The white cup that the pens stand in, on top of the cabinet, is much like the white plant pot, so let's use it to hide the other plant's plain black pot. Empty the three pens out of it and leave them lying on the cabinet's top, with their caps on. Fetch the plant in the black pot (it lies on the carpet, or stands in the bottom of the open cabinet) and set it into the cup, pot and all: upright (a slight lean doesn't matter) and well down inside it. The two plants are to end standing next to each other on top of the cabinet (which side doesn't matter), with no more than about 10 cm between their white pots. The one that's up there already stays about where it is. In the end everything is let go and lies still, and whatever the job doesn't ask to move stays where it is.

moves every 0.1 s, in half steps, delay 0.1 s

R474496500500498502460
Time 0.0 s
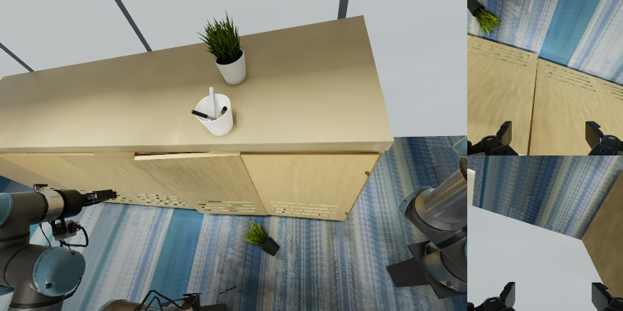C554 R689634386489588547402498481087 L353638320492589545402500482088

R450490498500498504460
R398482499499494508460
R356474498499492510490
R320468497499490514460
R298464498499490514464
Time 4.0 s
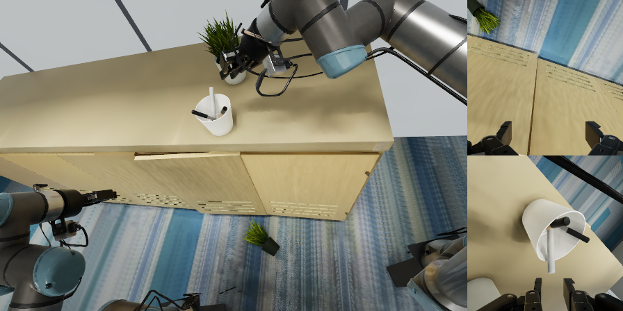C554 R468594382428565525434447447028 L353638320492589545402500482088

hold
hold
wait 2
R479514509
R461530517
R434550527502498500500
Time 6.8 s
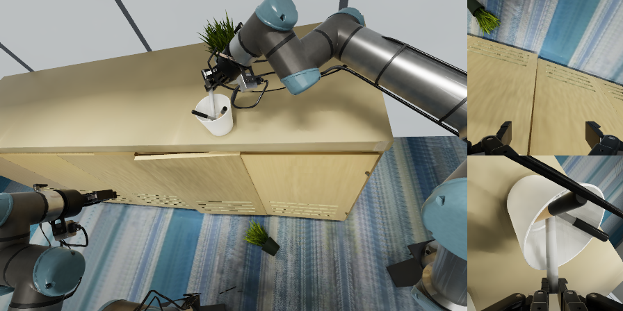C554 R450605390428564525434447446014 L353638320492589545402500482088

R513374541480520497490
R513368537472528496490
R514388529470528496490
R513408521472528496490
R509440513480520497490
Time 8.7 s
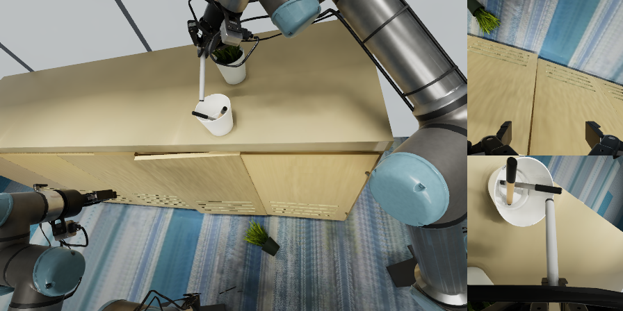C554 R455584396435572524424440475014 L353638320492589545402500482088

R609548488432566491490
R621556487423576488490
R629558485419580488490
R632560483417582488490
R634560482415582488490
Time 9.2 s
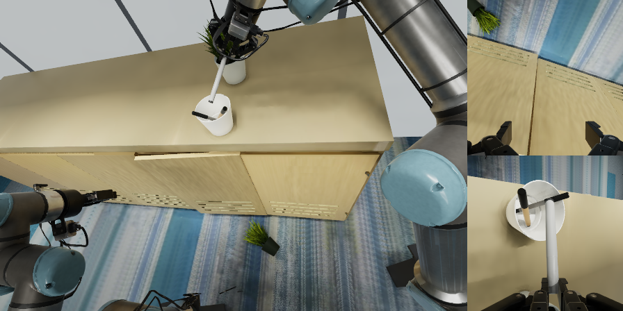C554 R472592395447583516421445526014 L353638320492589545402500482088

R634560482415582488490
R634560482415584488490
R634560482415584488490
R630580481417582488490
R626598481419580488490
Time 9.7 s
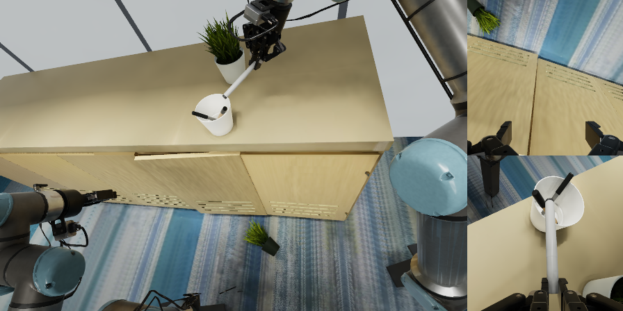C554 R492602393456590498441473576014 L353638320492589545402500482088

R597630485436562491490
R571654487454546495490
R543652491472528498490
R523642494486516499490
R510614495494508500490
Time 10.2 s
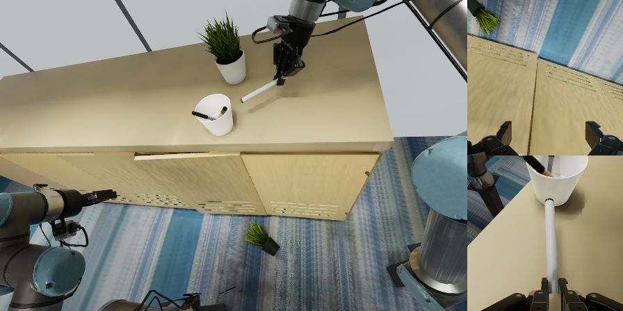C554 R504622392457589484464499593014 L353638320492589545402500482088

R504588496
R502556496
R500532498
R500516498
R500506500
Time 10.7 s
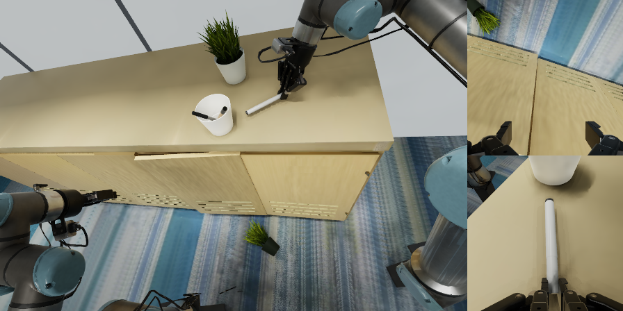C554 R505633391457589484465500594014 L353638320492589545402500482088

hold
hold
hold
hold
R498496500500500500515
R498496500500500500515
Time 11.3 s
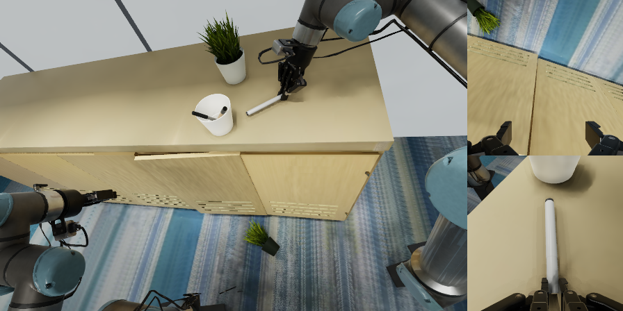C554 R505634391457589484465500594014 L353638320492589545402500482088

R500496500500500500515
R500498500500500500515
R504478500502500498514
R508458503506500496500
R502416496521500487500
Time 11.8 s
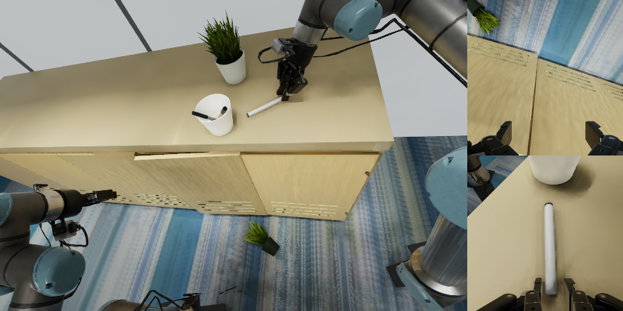C554 R505632391457589485465499594029 L353638320492589545402500482088

R497380488533500480500
R461374459550498470500
R429378431565498461500
R396396406576500453500
R375410391584500452500
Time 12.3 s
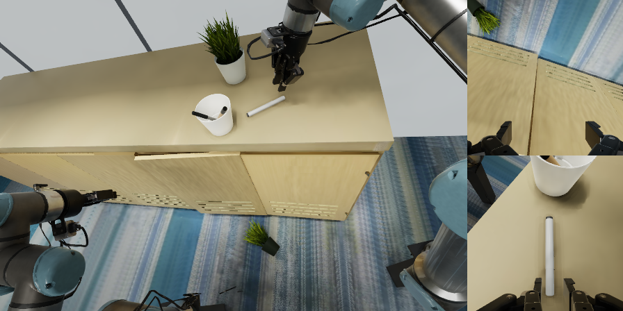C554 R500616386471596505463484591029 L353638320492589545402500482088

R362420382588500450500
R355424375590500450500
R353428375590500452500
R351432375588500452500
R362438384579498456500
